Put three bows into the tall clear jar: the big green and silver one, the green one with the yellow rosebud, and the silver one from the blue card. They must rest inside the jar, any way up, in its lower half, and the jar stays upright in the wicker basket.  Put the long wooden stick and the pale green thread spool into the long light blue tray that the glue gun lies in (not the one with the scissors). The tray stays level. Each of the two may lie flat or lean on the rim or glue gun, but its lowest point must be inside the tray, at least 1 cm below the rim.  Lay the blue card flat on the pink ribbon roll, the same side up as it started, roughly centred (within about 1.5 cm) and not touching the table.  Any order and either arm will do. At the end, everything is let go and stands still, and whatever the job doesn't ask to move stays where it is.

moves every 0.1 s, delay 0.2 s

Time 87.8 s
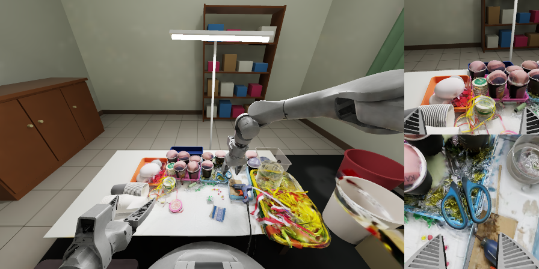C531 R537645387493597521598503520068e591532313 L440615328503535593600504496119e453565166 E500530

R465508496503490501500
R466507495503490501500
R464505497503490502500
R462505498503489502500
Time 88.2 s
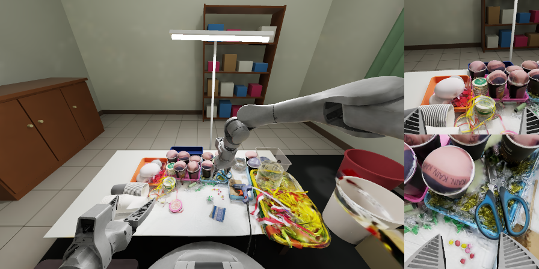C531 R522647386489596525594503534069e587535315 L440615328503535593600504496119e453565166 E500530

R463505498504490501500
R464508499504491501500e483516504
R463511498503492501500e482519503
R471517495501493500500
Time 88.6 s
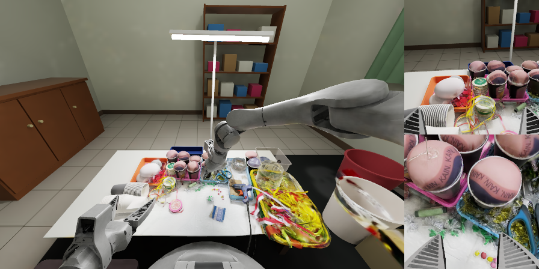C531 R507648386483595528588502547069e581537317 L440615328503535593600504496119e453565166 E500530

R481511496501495501500
R485510498
R485511500
R485511500
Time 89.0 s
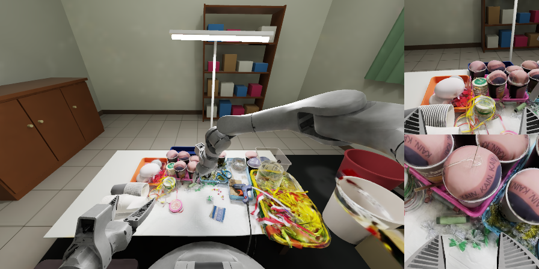C531 R497652385480594528584501554069e576542317 L440615328503535593600504496119e453565166 E500530

R488509501
R490508501
R491506501
R493505501
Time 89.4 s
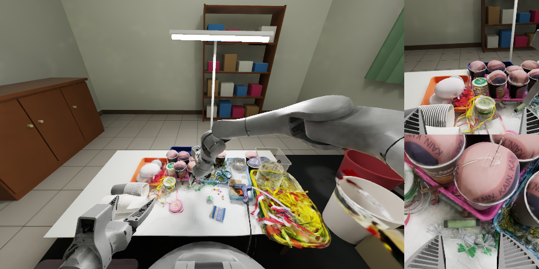C531 R493656385480594528584502554069e572545318 L440615328503535593600504496119e453565166 E500530

R494504502
R494504502
R493504502
R494504502
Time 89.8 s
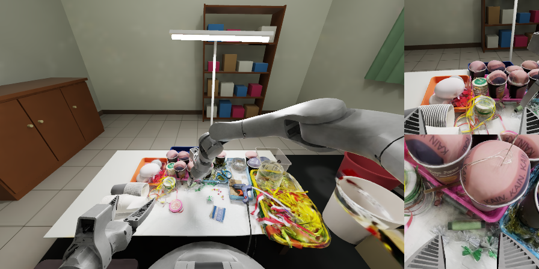C531 R491658385480594528584502554069e570546318 L440615328503535593600504496119e453565166 E500530

R495503502
R497501502
R498500502
R498500502
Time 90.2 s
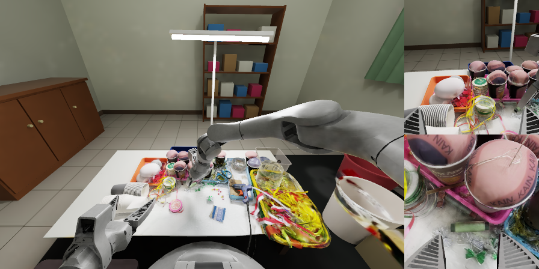C531 R489659385480594528584502554069e568547318 L440615328503535593600504496119e453565166 E500530

R498500502
R498500502
hold
hold
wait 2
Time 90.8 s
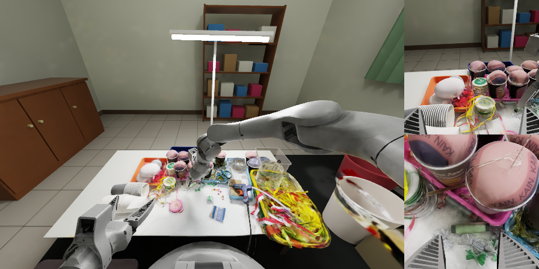C531 R489659385480594529584502554069e567548318 L440615328503535593600504496119e453565166 E500530

R496512503499502499500
R492523505499504499500
R493522499
R497516497
R500500500
R500500500500500500500
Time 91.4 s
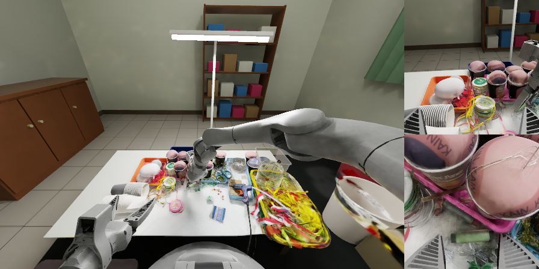C531 R486664387481594529586501551070e562552317 L440615328503535593600504496119e453565166 E500530

R502500499
R502499497
R502499498
hold
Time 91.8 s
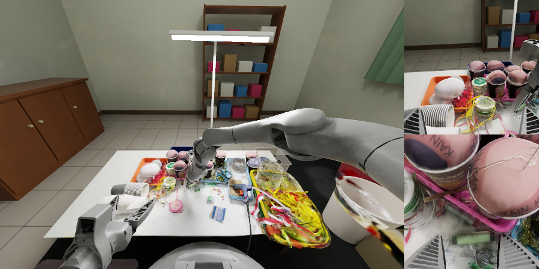C531 R486663388481594530586501551070e562551317 L440615328503535593600504496119e453565166 E500530

hold
hold
hold
hold
hold
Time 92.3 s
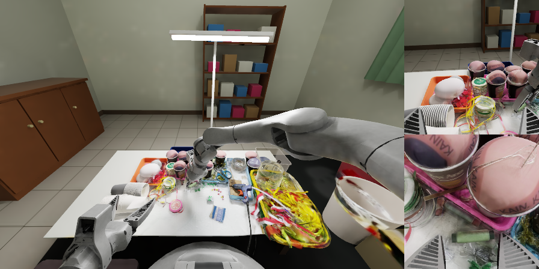C531 R487663387481594529586501551070e563551317 L440615328503535593600504496119e453565166 E500530

hold
R500501500500500500479
R500501500500500500479
R500501500500500500491
hold
